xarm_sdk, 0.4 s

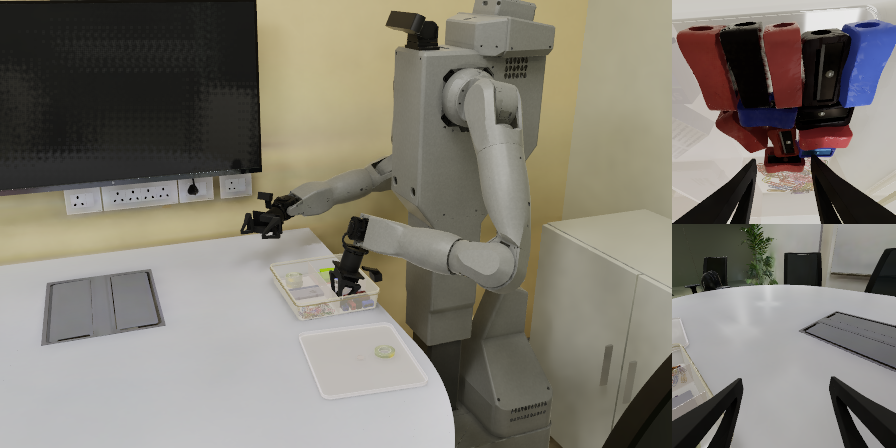R 536 -222 146, 71 70 -9, 70 -71 -1, 73. L 361 62 27, 32 0 -95, 4 100 1, 46. Camera 973 1693 888, -33 -88 -34, -94 35 0
right.set_servo_cartesian([536.1, -221.7, 146.3, -174.9, -84.7, 39.6])
right.set_gripper_position(694)
left.set_servo_cartesian([361.0, 61.7, 27.3, 179.4, 18.8, 177.7])
left.set_gripper_position(435)

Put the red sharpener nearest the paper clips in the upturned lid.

right.set_servo_cartesian([537.7, -221.2, 149.0, -175.4, -84.9, 40.4])
right.set_gripper_position(699)
left.set_servo_cartesian([364.0, 63.3, 27.7, 178.6, 19.2, 177.6])
left.set_gripper_position(220)
